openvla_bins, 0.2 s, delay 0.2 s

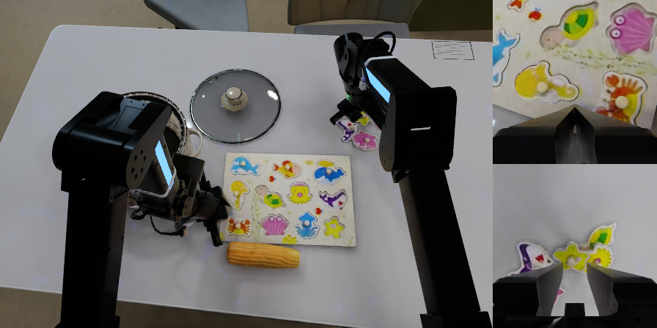R 289 -130 964, 37 30 88, 77 -63 -11, 29. L -39 101 886, 51 18 84, 26 90 -35, 0. Camera 850, -6 -46 -89

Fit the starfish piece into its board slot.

128 127 128 129 128 128 88 128 128 128 128 128 128 0
